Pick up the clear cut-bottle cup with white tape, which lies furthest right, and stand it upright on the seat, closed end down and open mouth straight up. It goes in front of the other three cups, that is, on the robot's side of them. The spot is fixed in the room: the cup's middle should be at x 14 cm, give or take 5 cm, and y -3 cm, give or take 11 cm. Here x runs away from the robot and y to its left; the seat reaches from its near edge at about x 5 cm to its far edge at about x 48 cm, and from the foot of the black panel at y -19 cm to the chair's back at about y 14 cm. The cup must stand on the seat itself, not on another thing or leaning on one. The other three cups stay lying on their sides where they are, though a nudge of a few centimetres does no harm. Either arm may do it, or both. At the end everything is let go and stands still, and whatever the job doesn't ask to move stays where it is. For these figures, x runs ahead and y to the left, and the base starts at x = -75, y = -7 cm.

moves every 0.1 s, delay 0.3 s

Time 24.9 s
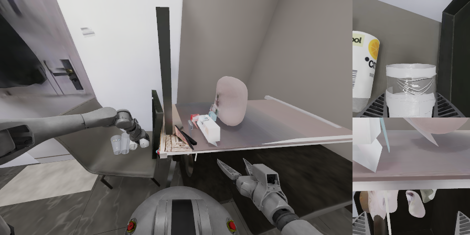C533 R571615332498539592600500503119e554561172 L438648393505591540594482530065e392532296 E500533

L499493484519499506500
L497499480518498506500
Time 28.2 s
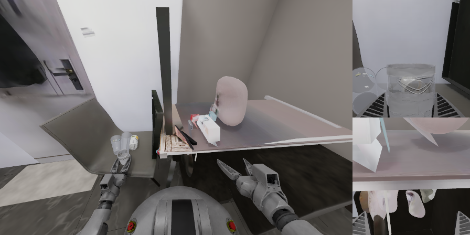C533 R571615332498539592600500503119e554561172 L414649361496496600600499504064e397585253 E500533

L499502500e500500495
L499502501e500500495
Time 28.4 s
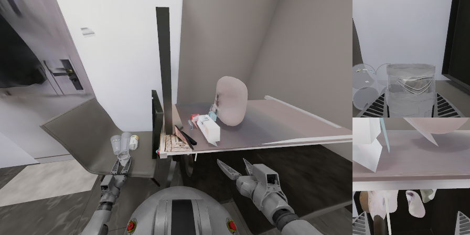C533 R571615332498539592600500503119e554561172 L414650361496497600600499504064e398586253 E500533

L500506498
L500502500
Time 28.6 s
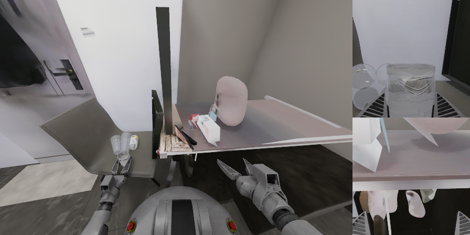C533 R571615332498539592600500503119e554561172 L413650361496496600600499504064e398586252 E500533

hold
hold
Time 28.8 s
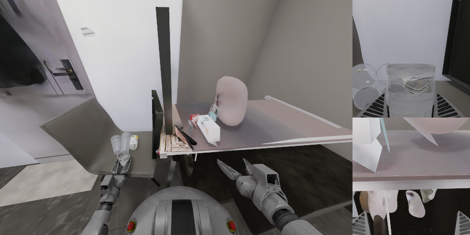C533 R571615332498539592600500503119e554561172 L413650361496497600600499504064e398586252 E500533

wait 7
L500502500499500500524
L500502500499500500524
L499500501500500500515
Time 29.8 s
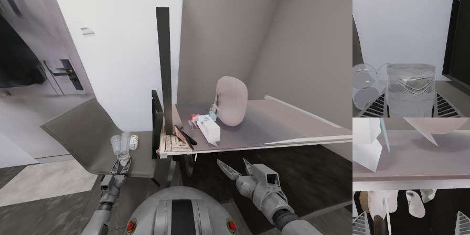C533 R571615332498539592600500503119e554561172 L413650361496497600600499504064e398586252 E500533

hold
hold
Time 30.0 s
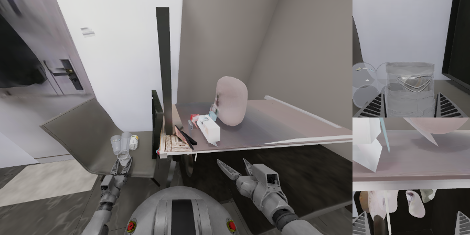C533 R571615332498539592600500503119e554561172 L414651361496497600600499504079e398586252 E500533

hold
hold
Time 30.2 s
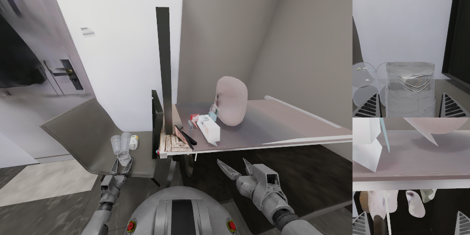C533 R571615332498539592600500503119e554561172 L413651361496497600600499504086e398586252 E500533

L501497493500500500505
L501494485500500500505
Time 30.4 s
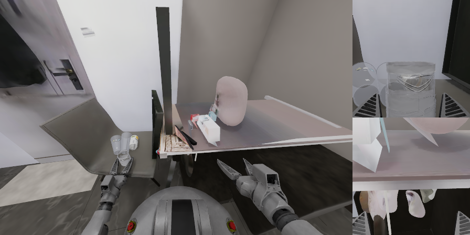C533 R571615332498539592600500503119e554561172 L413651361496497600600499504086e398586251 E500533

L503489471497501500500
L503484462495501500500
L504481459491501501500e471456471
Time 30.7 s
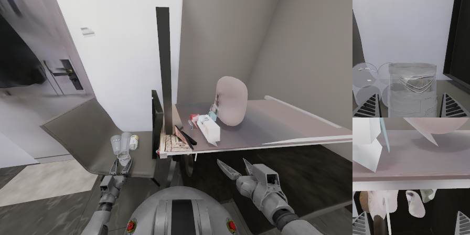C533 R571615332498539592600500503119e554561172 L413651360495497600600499505088e398586251 E500533

L504479460489501501500e471448476
L508493462488502500500
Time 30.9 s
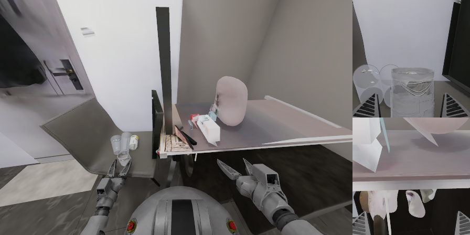C533 R571615332498539592600500503119e554561172 L413647354494499600600498506090e394581247 E500533

L507495475491502500500
L502496490496501501500
